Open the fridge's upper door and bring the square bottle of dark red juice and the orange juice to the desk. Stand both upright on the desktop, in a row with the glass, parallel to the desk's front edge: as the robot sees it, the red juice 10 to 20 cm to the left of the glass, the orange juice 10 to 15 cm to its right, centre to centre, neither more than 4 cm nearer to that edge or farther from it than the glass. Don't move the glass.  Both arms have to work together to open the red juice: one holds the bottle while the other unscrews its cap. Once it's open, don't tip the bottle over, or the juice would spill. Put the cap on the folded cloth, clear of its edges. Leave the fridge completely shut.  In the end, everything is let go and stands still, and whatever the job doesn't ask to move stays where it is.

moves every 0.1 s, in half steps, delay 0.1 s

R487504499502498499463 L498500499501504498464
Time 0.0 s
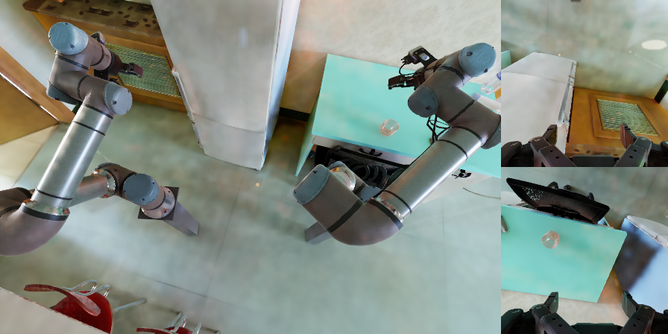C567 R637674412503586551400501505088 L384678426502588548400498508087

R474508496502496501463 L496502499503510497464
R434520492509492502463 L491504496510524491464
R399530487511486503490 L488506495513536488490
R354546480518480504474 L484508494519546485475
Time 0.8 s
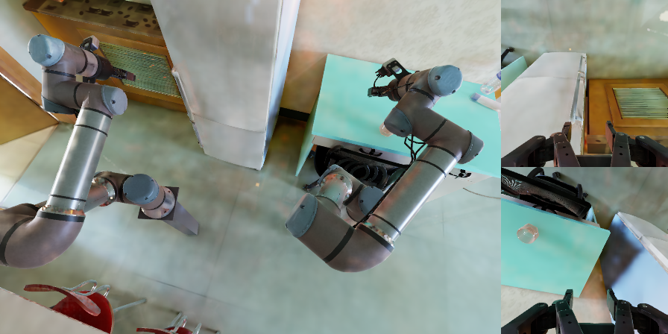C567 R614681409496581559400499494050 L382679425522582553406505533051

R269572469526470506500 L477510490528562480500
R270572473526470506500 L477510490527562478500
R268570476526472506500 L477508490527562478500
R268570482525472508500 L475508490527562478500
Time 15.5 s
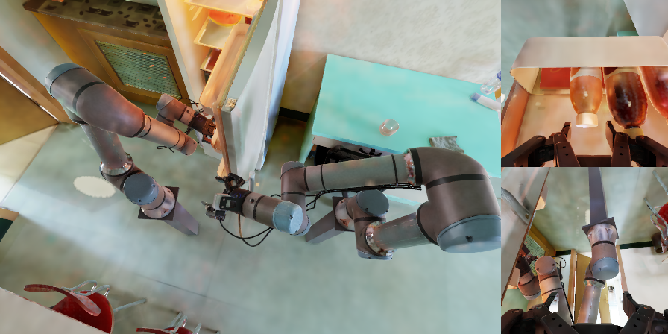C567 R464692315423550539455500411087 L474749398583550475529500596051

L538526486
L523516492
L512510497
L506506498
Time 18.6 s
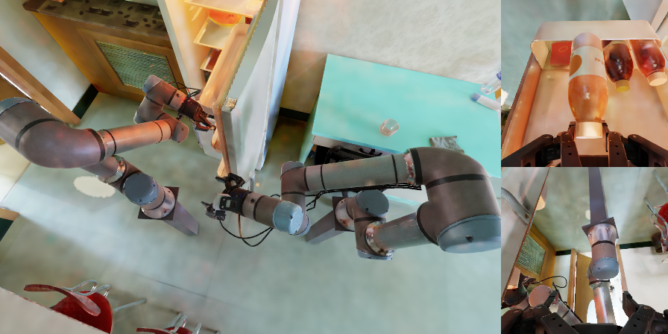C567 R464692315423550539455500411087 L466722398582551474530500595037

L380402389499526498490
L397396357499530498490
L413394339499534498490
L424394326499536498490
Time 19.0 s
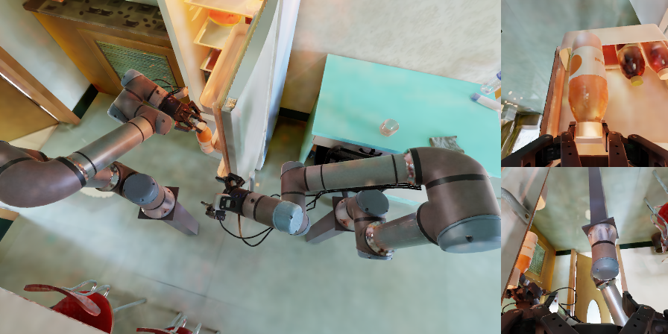C567 R464692315423550539455500411087 L449710385578551464541501591037

L438398318501538498490
L451400310501538498490
L472406305501540498490
L485414301500540500490
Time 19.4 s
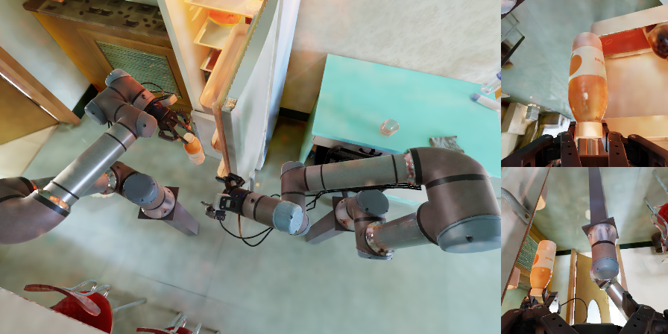C567 R464692315423550539455500411087 L442697363572550452555500584037

R493504504 L506424302500540500490
R486510508 L522432306500540500490
R466522519 L532444322499536498490
R445536529 L538454337499532498490
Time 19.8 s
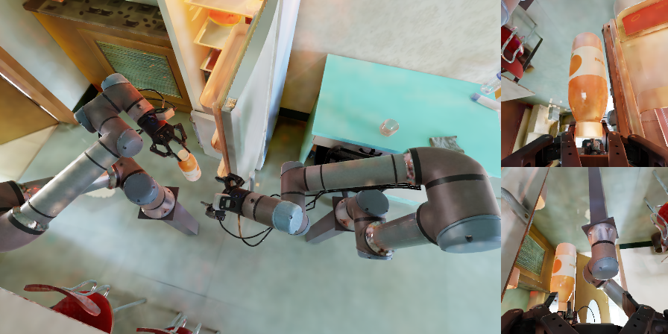C567 R463692316423550539455500411087 L444689342564551442567500575037

R428548540 L535464371499526498490
R415558545 L528472400498520499490
R409560548 L518480433498512499490
R409562548 L510488460498508499490
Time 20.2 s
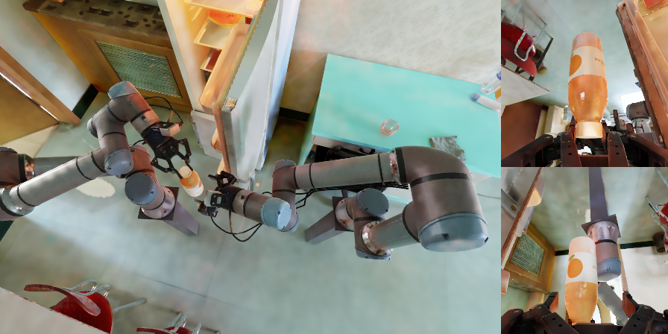C567 R454698320423550539455500411087 L448685325556551435575500566037

R424552541 L505492478
R438544533 L501496489
R459530523 L501498496
R475520515
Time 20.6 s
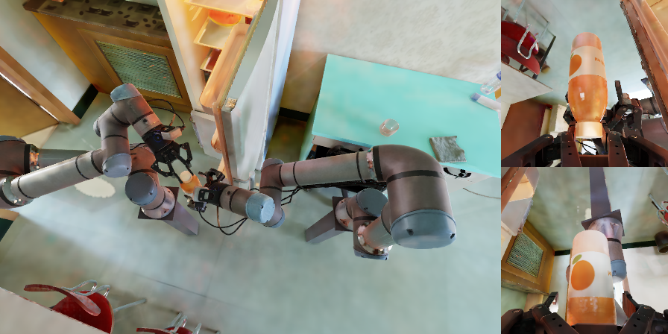C567 R446703324423550539455500411087 L449684322555550434577501564037

R486512508
R493506504
R497504503
R499502502
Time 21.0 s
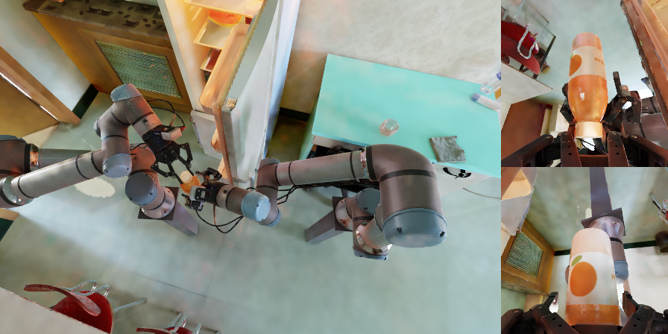C567 R444705326423550539455500411087 L449684322555550433577500564037

hold
hold
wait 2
R500500500500500500460
R500500500500500500460
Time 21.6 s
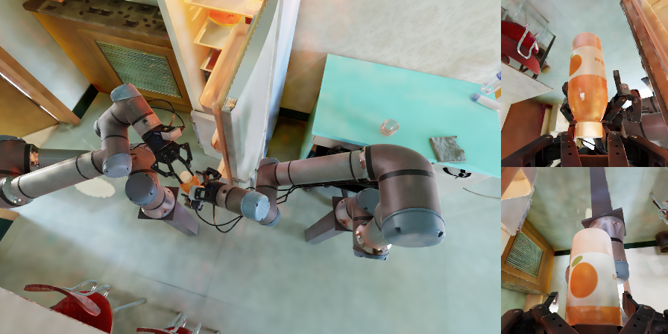C567 R444705326423550539455500411087 L449684322555550433577500564037

R500500500500500500460
hold
R500500500500500500460
R501500502500500500460
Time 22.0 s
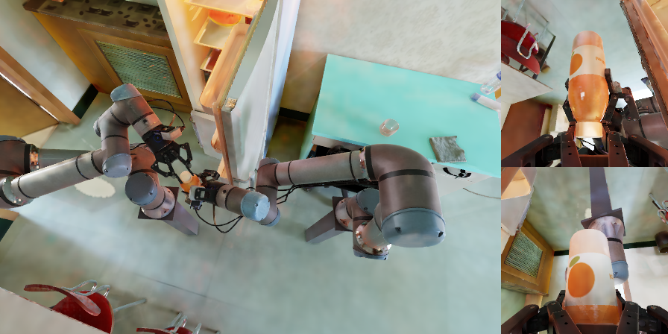C567 R443705326423550539455500411065 L449684322555550433577500564037

R501500502500500500460
R501500502500500500460 L499498498500500500540
L500498500500500500540
R514500496500504500490 L495494505500500500540
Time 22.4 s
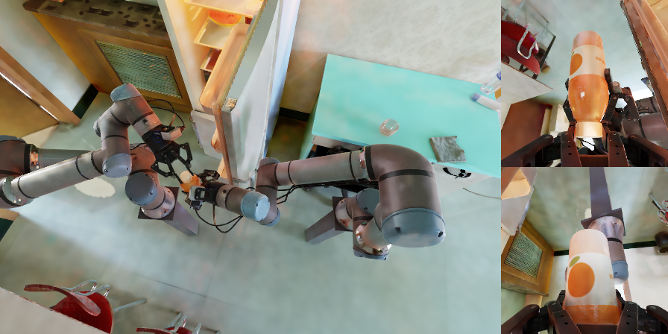C567 R443705326422550539455500411065 L449684322555550433577501564037

R527500493 L490490511500500500540
R565498479500512500490 L477478529502500499538
R596494465500516500490 L465468546500498500523
R642496449500522500490 L457460571500496500509
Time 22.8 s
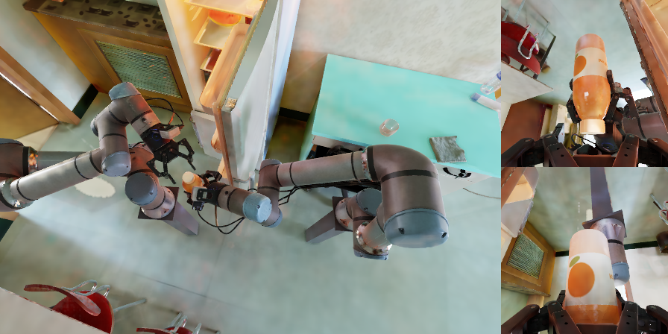C567 R447706325424550540453500412065 L448683324555550434577500564073

R675496436500528500490 L450456592499492498500
R701496429500532500490 L457460612498486499500
R716496425501534502490 L463468629497482497500
R728496439501540502490 L479480640495476495500
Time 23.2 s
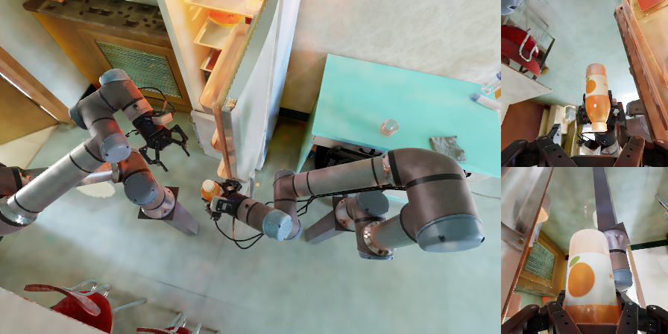C567 R469705317430551549442500418065 L442678336558550436574500567078

R734496455502544501490 L491492647495472495500
R730496504502552501490 L508502651494472493500
R721494548502556501490 L521508652494472493500
R693494607502560501490 L540514647494478491500
